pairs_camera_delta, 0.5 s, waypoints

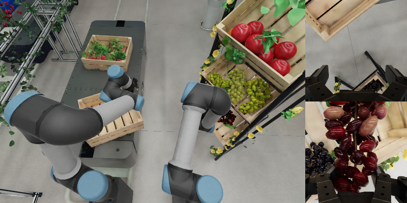R 435 140 1384, 67 38 64, -1 86 -51, 45. L -110 -52 1115, 28 35 90, 20 -93 30, 85. Camera 1312, -1 -54 -84

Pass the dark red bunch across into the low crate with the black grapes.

R: position x=+87 y=-3 z=+65 rotation rx=+9.9 ry=+14.6 rz=+21.6 grip=-38 | L: position x=+0 y=+0 z=+0 grip=+1
